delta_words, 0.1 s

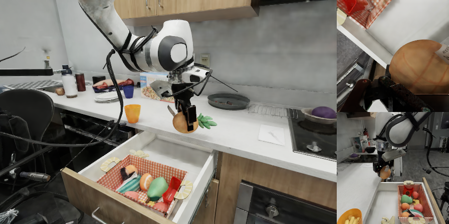R 63 279 595, 12 99 7, -30 -4 95, 76. Camera 551, 0 36 93, 100 1 0

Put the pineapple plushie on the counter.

R right 36 down 3 away 24 tipnear 1 ccw 8 close 40
